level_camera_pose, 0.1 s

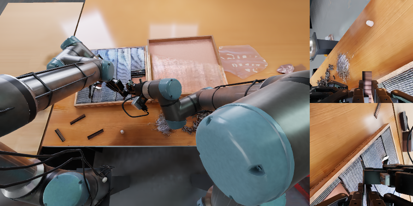R -135 687 378, -61 71 36, -61 -71 36, 8. L -161 686 364, 61 70 -37, -60 71 36, 18. Camera 787, -1 91 42, 100 2 0
R466672345439571536439429536008 L460672341561570463440571536018

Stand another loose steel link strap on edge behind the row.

R466672345440571536439430536000 L460671341561570463440571536000
